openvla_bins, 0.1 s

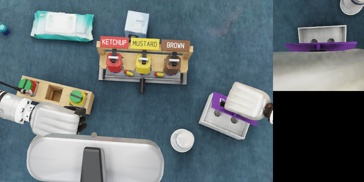R 296 52 982, 3 39 92, -90 -40 20, 30, tips -18 95 120, -34 126 144, -32 81 87, -42 81 67, -56 83 55. L -129 94 827, 45 20 87, 77 40 -50, 48, tips -3 89 126, 12 135 147, 18 80 84, 35 78 77, 50 82 63. Camera 1124, 0 -18 -98

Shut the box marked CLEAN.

124 138 133 128 128 128 0 128 128 128 128 128 128 128 128 128 128 128 128 128 128 128 128 128 128 128 128 128 133 128 128 128 128 128 128 128 128 128 128 128 128 128 128 128
